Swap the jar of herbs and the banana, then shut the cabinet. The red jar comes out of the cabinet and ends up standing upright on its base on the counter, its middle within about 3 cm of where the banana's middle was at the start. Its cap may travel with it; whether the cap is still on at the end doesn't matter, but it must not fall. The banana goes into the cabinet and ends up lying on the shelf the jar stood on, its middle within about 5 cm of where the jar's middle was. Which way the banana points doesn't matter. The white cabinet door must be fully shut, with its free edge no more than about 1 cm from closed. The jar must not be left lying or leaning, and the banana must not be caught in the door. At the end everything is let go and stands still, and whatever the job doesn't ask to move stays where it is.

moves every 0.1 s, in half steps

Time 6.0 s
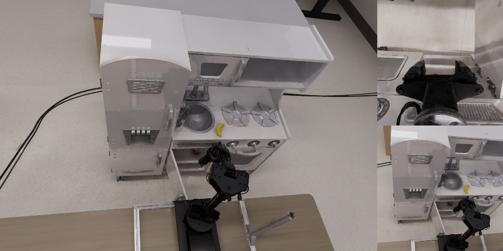C555 R564739366496600507401497483053

R503476510509508496500
R505450517517520494500
R507418527531530492492
R505400536540532494492
R507396542543532497491
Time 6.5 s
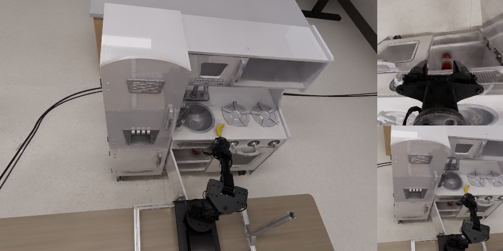C555 R566725372504596527400504502046

R507402542542532502495
R511428549536526503494
R513448557532518502500
R515478566521510503500
R519500572511504501500
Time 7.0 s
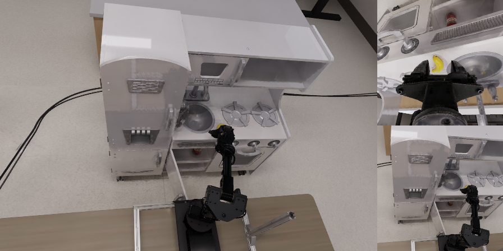C555 R570708387511583554402500521039

R518518568504504501500
R516520562504504501500
R509514535
R505506513
hold
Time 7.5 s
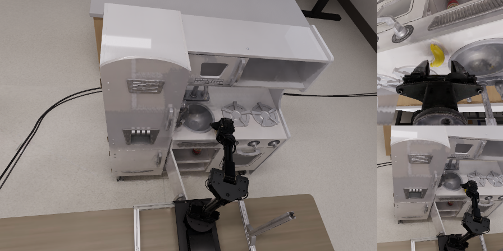C555 R572710396511582556402499521039

hold
hold
hold
hold
hold
hold
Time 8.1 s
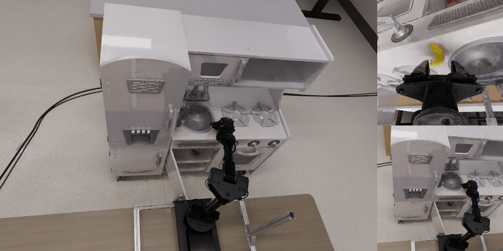C555 R572710397511582556402499521039

hold
R503516503
R503530510
R505538511
R506540509
R505526503498502501470
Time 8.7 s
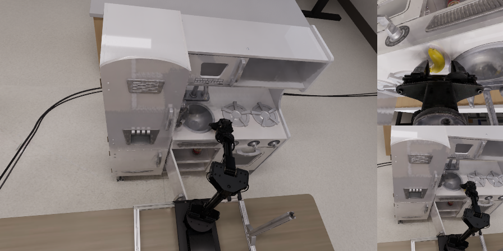C555 R573716399512581557402499521039

R504512499498500499470
R501502498500500500482
R501502498500500500488
R501502498500500500488
R501502498500500500488
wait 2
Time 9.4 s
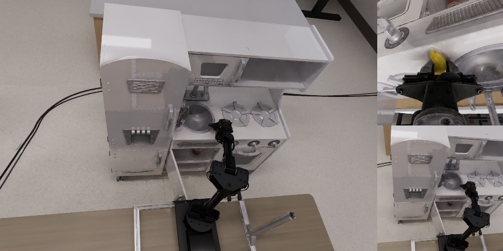C555 R573717399511582557402499522021

hold
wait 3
R506476498500502500490
R514450496499504498490
R551446499500514500490
R584448507504524499490
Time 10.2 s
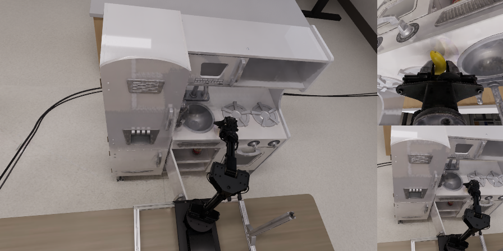C555 R580711399516582555404499528021

R608472503502530499490
R611490504502530499490
R598510502498526501490
R581514502500522500490
R552520501500514500490
